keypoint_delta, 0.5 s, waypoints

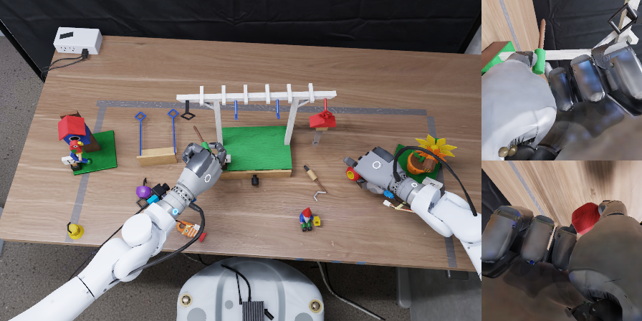R 321 1070 479, 0 93 37, 45 33 -83, 40, tips -49 -141 236, -47 -191 237, -20 -146 137, 1 -146 132, 19 -154 122. L -88 972 502, -16 43 89, 78 -50 38, 12, tips -30 159 229, -31 180 231, -8 146 136, 12 148 130, 31 153 121. Camera 1133, 0 90 43, 100 0 0

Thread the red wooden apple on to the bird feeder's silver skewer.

R501501530458512445413485508 L500500500491506495509494504t500499500i500500500m500500500r500500500
